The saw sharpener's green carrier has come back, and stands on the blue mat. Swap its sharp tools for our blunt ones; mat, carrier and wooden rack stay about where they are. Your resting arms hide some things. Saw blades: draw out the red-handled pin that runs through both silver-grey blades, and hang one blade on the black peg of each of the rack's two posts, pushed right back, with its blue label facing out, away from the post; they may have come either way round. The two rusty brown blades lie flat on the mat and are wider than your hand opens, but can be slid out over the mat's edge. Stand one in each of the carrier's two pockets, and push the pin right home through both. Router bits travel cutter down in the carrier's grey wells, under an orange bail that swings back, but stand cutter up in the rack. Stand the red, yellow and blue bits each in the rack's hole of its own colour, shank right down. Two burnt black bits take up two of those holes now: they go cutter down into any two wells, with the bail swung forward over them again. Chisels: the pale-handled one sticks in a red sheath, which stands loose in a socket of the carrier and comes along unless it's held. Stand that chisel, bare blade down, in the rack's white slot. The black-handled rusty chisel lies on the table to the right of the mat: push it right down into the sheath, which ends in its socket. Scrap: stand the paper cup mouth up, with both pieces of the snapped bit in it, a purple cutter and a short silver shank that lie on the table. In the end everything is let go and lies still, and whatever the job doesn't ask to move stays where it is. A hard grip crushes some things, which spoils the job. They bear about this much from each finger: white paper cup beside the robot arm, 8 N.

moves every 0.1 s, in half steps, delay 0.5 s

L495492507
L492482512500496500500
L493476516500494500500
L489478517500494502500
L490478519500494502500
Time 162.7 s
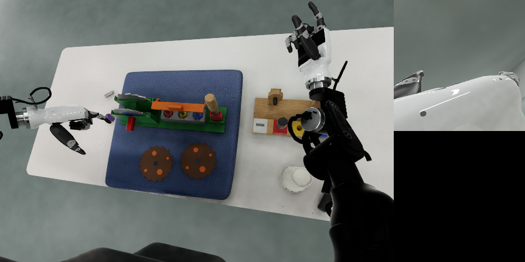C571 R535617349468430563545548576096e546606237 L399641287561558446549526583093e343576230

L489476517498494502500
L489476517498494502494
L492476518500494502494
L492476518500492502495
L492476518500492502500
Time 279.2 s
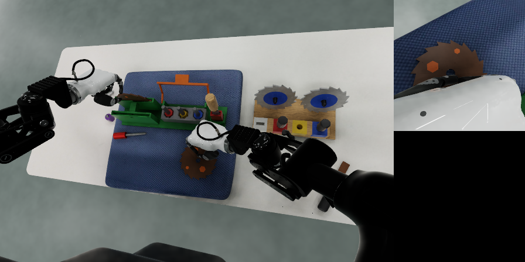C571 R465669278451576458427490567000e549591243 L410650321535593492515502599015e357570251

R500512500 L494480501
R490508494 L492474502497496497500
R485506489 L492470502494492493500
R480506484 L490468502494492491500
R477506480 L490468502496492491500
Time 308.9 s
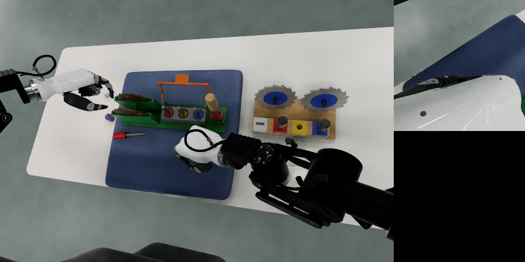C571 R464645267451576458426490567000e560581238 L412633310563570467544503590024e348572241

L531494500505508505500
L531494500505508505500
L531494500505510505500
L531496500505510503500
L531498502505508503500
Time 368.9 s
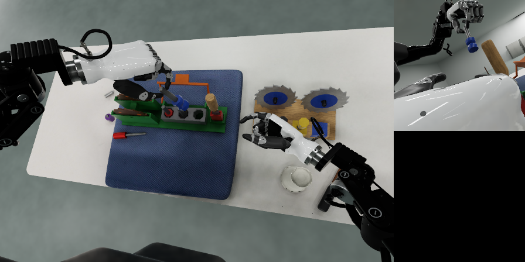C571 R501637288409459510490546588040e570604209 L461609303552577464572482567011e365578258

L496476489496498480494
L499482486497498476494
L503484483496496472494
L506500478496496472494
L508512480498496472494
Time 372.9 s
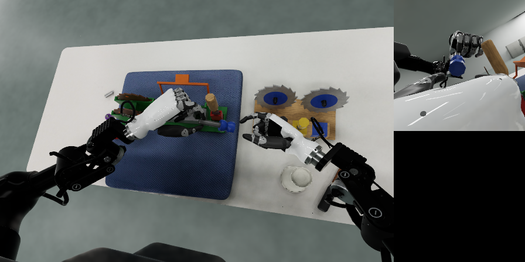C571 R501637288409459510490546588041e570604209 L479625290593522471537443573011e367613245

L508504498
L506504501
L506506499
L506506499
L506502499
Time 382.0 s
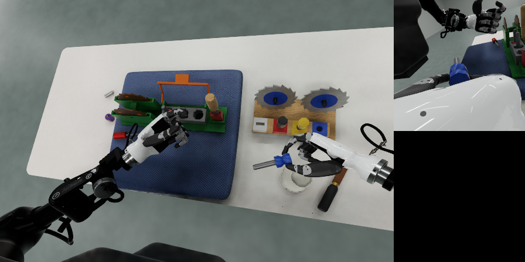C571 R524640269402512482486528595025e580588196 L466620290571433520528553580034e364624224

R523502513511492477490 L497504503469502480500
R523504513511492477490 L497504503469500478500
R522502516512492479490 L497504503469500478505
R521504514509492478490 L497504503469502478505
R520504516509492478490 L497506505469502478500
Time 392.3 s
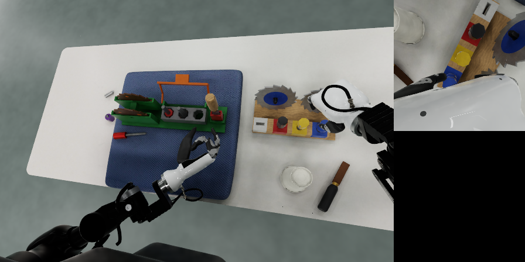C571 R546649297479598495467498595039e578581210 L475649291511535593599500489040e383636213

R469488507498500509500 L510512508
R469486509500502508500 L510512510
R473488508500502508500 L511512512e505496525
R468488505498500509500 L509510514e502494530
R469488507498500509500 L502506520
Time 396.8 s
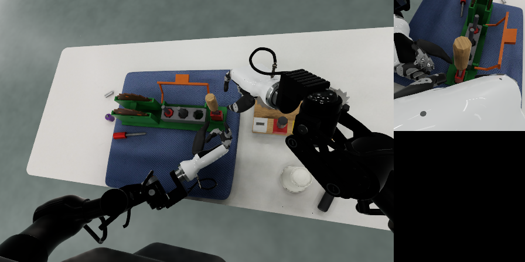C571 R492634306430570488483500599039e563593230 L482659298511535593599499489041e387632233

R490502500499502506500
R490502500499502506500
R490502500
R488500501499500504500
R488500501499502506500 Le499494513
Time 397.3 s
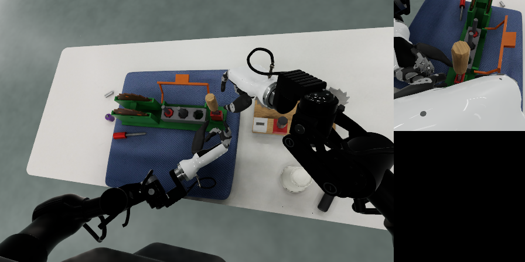C571 R490634307428569488484500599039e563594231 L482658299511535593599500489041e387631234

R492500500 Le499492513
R496500499 L499494504
R496498499
R496498499
R496498499
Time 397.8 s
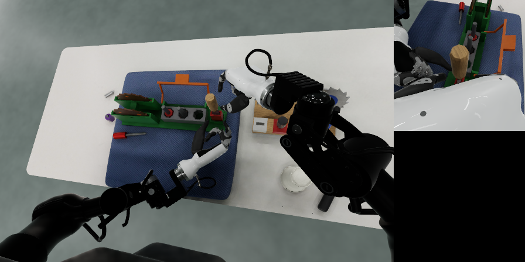C571 R488634307426566488485500599039e562595231 L482659298511535593599499489041e387631234

hold
hold
hold
hold
L502502508
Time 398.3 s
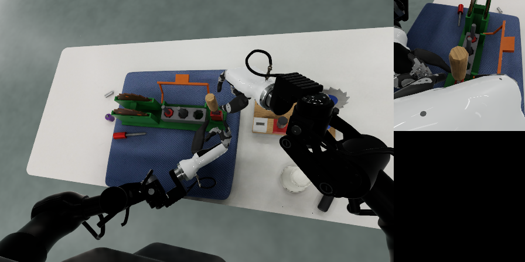C571 R487634307425565489486500599039e562596231 L482658299511534593599499489041e387630235

L501506514
L502506518
L504504518
L504502511
R496504501 L504502507
R490508500 L503502505
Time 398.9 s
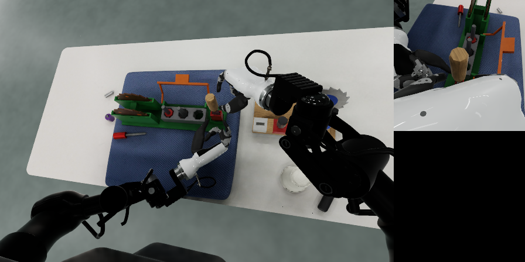C571 R487634307425565489485500599039e562596231 L482659300511535593599500489041e387630236

R490510500498500498500 L503502505
R494510499 L503500505
R494508499 L503500505
R494506499 L503500505
R496506501 L503502503e503494512
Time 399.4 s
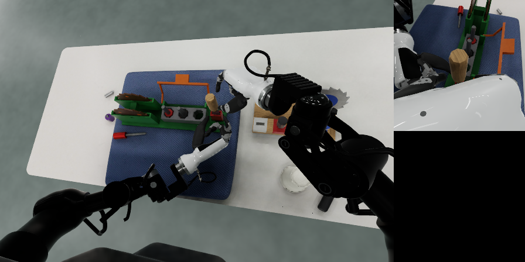C571 R486634307424564489485500599039e561596231 L482660303511534593599500489041e388630237

R496506501 L501502504e503492514
R496508501 L500498508
R496508501 L499500506
R498508498 L501502504
R498510498 L501502504
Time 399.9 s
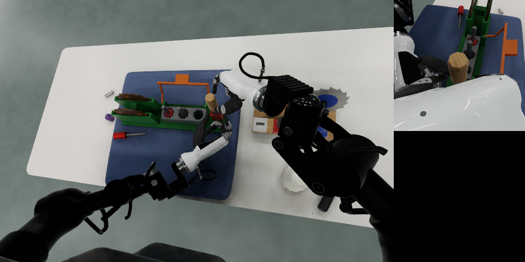C571 R484636306424564488485501599039e560597232 L482660304511535593599500489041e389630238

R496510499 L503502503
R494508499 L503502503
R496508501 L503500503
R498508500 L503500503
R500508500
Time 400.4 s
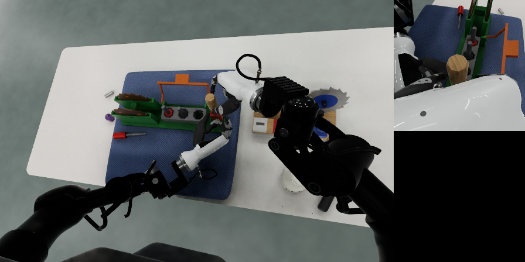C571 R483637306424564488486501599039e559598232 L482660305511534593599500489041e389629239

R502506500500500498460 L502500502500500500479
R502504500500500498460 L502500502500500500479
R502504502500500500482 L500500502500500500491
R502504500500500500482 Le500494510
R502504500500500498482 Le500494510
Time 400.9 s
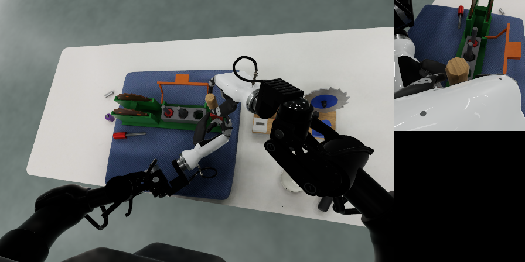C571 R481638306424564488485501599040e558598233 L482661306511534593599500489041e389629240

hold
L500500500500500500506
hold
hold
R502486500
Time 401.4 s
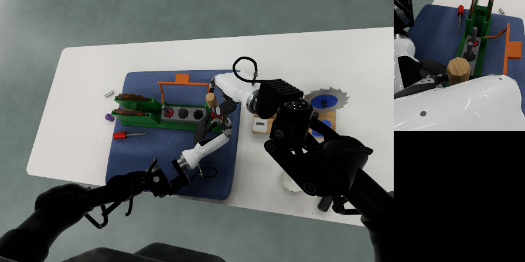C571 R481638306424564488485501599023e558599233 L483661306510535593599500489031e390628240

R502468500
R500454500
R497448503
R497448503
R497448503
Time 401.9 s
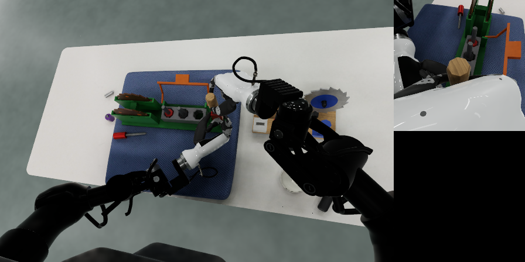C571 R481638306425565488485501599023e558598233 L483661306511535593599500489031e390628241

R498466502
R498482502
R498490502
R498490502
R498490502
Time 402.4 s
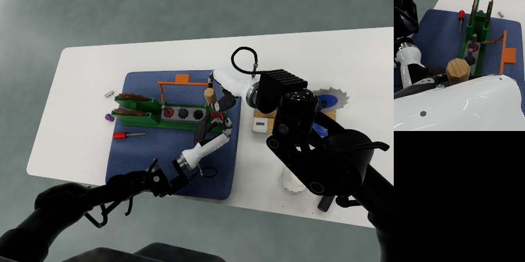C571 R481629306426566487485503599023e559595234 L483661306511535593599500489031e390628241

R498490502
R498492502
R498494500
hold
hold
hold
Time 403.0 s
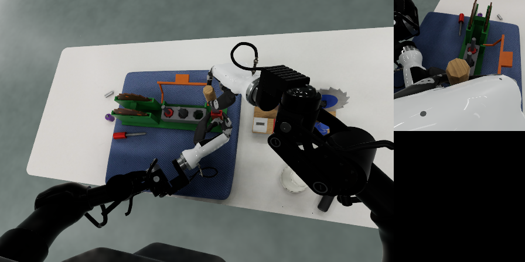C571 R481627306425565488485502599023e559594234 L483661306511535593599500489031e390628241

hold
R507492503 L500500500500500500520
R513484505500502502490 L500500500500500500520
R522486508 L500500500500500500509
R526492505500504502490
R529498504 L499498496
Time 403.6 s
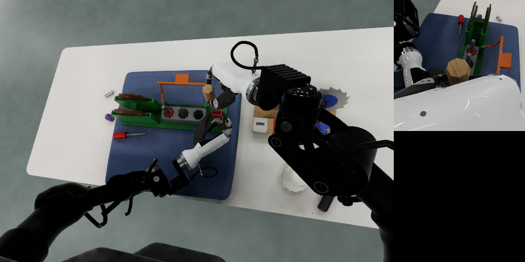C571 R481626306425565488485501599023e559593234 L483661306511535593599500489031e390628241

R529506500 L501498494
R530510498 L499496486
R533512499e517488486 L498494480
R531514500e515488486 L498494480
R531514500 L496496480
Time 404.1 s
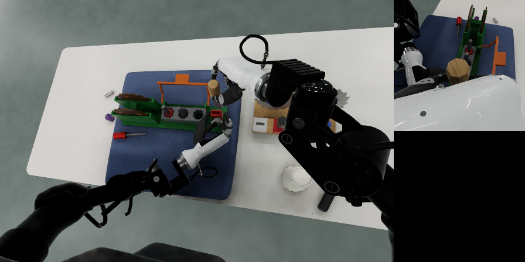C571 R485623307424564490487500599023e561592233 L483661306511534593599500489040e390628241

R528514498 L496496480
R530518498 L495496478
R530520496 L497498488
R530522496 L499500496
R528522496
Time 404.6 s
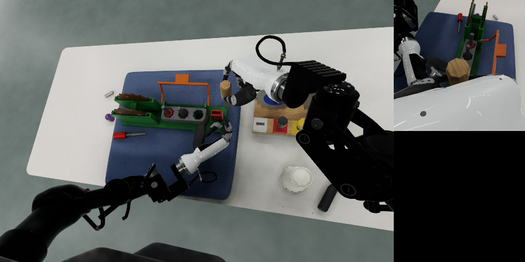C571 R491624307423563490487500599023e565590230 L482659302511534593599499489040e388628240

R528522496497502497490
R528522496
R525522495 Le500494510
R525524495 Le500494510
R525524495 L501494504
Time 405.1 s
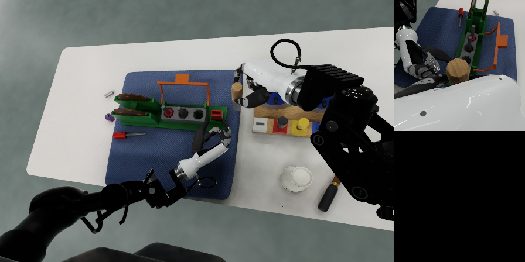C571 R498627306423563490487500599023e568590226 L482658299511534593599500489040e386628239

R525526495
R525526493
R517518494
R515518495
R515518495
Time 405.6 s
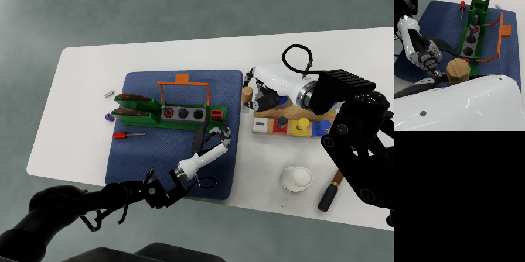C571 R503631305424564490487500599023e570590224 L482658299510535593599500489040e386628240

R518520496
R514518497
R513520495
R513520493
R511518496
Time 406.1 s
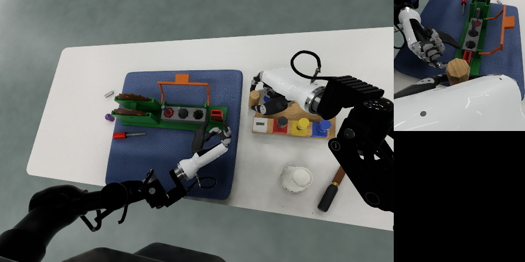C571 R507634304424564490487500599023e571591221 L482658299511535593599500489040e386628240

R509516496
R509514496
R509514496
R509514496
R509514496
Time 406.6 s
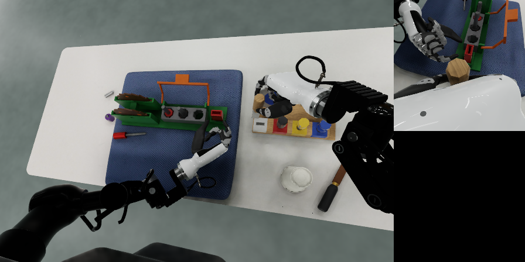C571 R509637303424564490487501599023e572591220 L482658299511535593599500489040e386628240

R509514496
R507512496
R505512497
R505514497 Le500494510
R505514497497500497490 Le500494510
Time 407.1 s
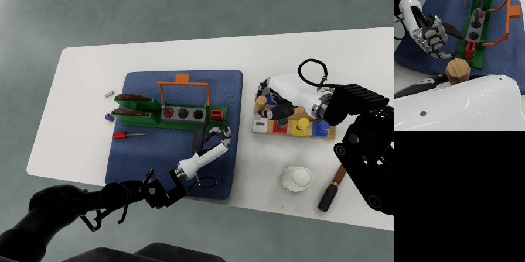C571 R511639302424564490487501599023e572591219 L482658299511535593599500489040e386628240

R505514495 L501496504
R505512497
R505512497
R505514495
R503512497
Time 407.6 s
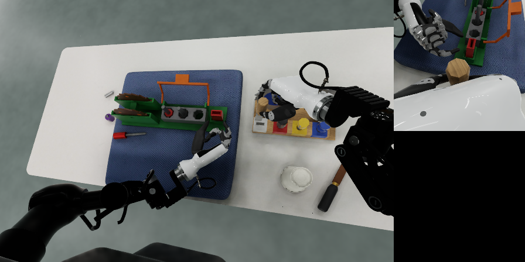C571 R512641302424564490487501599023e572592219 L482659299511535593599500489040e387627241

R503510497
R502508498
R502506498
R502506498
R502506498
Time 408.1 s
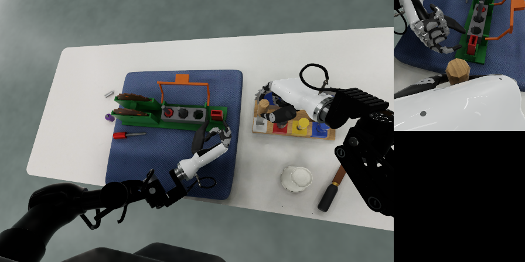C571 R512642301425565489487501599023e572592218 L482658299511535593599500489040e387627241

R502506498
hold
hold
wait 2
R500506500
R502510500502502498490
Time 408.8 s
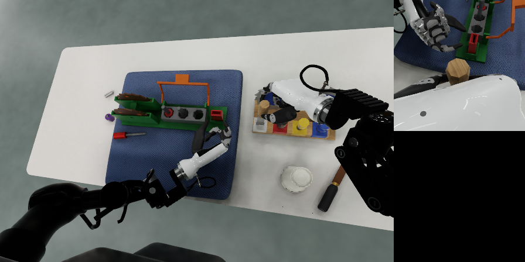C571 R513643301425565489487502599023e572592218 L482658299511535593599500489040e387627241

R500512500
R498512498
R498510498
R498510498
R500512500
R500508500
hold
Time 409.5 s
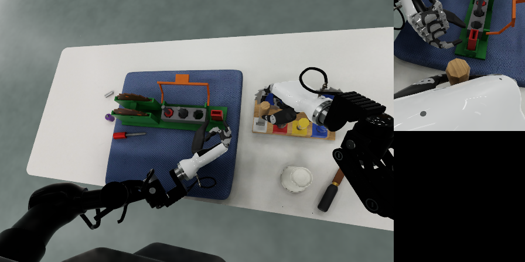C571 R513645301426566490488501599023e572593218 L482658299511535593599500489040e387627241

hold
hold
hold
R500510500
R500518500
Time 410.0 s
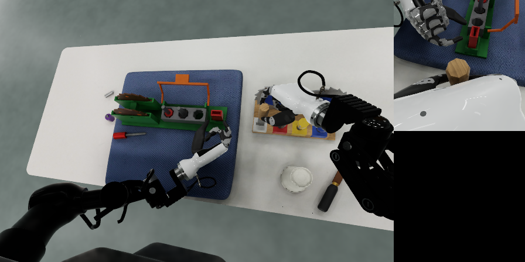C571 R513648301426566490488502599023e572594218 L482658299511535593599500489040e387627241

R500520502
R498510500
R500508500
R500510500
R500514500
R500514500
R500512500
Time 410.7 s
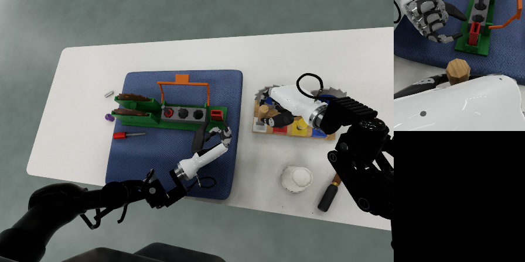C571 R513651301426566490488501599023e571595218 L482658299511535593599500489040e387627241

R500506500
hold
hold
hold
R500500500500500500526
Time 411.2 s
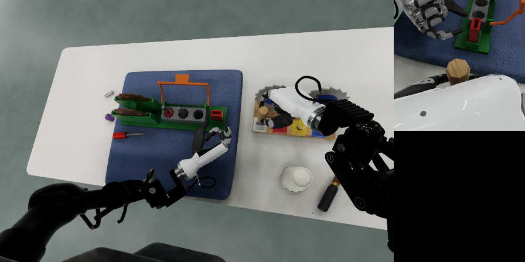C571 R513653301425566490488501599023e570596218 L482658299511535593599500489040e387627241

R502500500500500500526
R502500500500500500516
R500498500500500500505
R502496500
R504494499
R523478503
R542462505
